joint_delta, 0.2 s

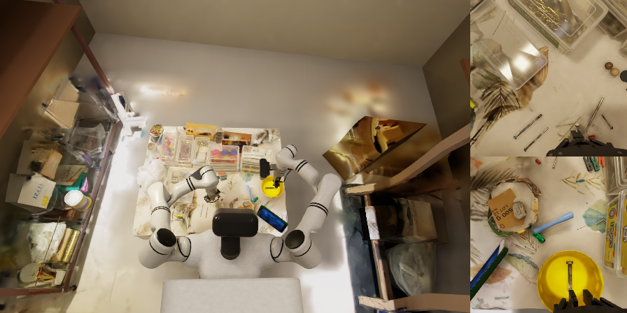R joints 61 76 -133 -69 -97 -84 128, 378 -230 102, 0 0 -100, 100 0 0, 17. L joints -57 -105 123 83 125 96 -284, 302 94 47, 0 0 -100, 65 -76 0, 2. Camera -122 6 1365, 46 -2 -89, 0 -100 2

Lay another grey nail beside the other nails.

R500500500500500500500501 L514513522545491501557498
